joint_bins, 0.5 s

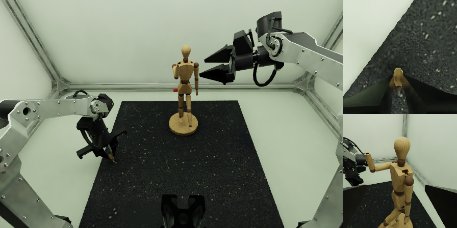R joints 8 107 102 -36 -59 -38, 442 -79 310, 25 90 -34, 96 -27 0, 88. L joints -5 100 61 -54 3 -46, 280 256 42, -6 -4 -100, 64 -77 -1, 13. Camera -44 9 591, 70 4 -71, 3 -100 -3

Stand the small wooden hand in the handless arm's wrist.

128 128 128 128 128 128 254 102 84 142 119 96 139 0
